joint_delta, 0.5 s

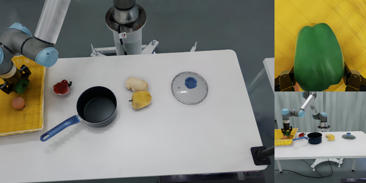R joints 88 -122 -92 -58 79 99, 638 -205 45, -4 -17 -98, -98 18 1, 71. Camera 829 523 992, -39 -22 -90, -46 89 -2

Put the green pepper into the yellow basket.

R500508502493501500516
